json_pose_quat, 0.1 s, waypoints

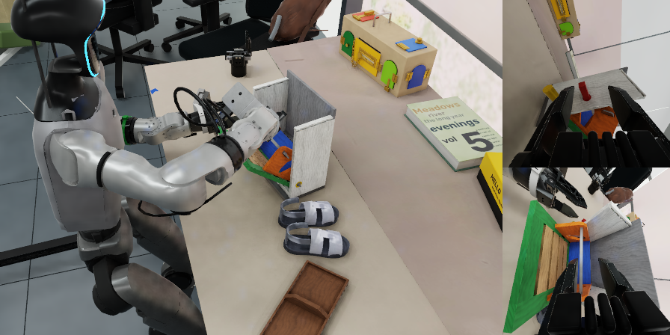R 351 12 180, 22 77 -60, 76 25 60, 30. L 332 165 112, 99 7 9, -7 -21 98, 50. Camera 159 -756 767, 16 73 -67, 98 -21 0
{"right": {"position": [0.351, 0.012, 0.180], "rotation": [0.101, -0.431, -0.783, -0.437], "gripper": 0.030}, "left": {"position": [0.332, 0.165, 0.112], "rotation": [0.447, 0.508, 0.443, 0.588], "gripper": 0.050}}

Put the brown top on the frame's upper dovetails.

{"right": {"position": [0.344, -0.019, 0.176], "rotation": [0.073, -0.439, -0.810, -0.381]}, "left": {"position": [0.328, 0.173, 0.117], "rotation": [0.430, 0.535, 0.385, 0.617]}}
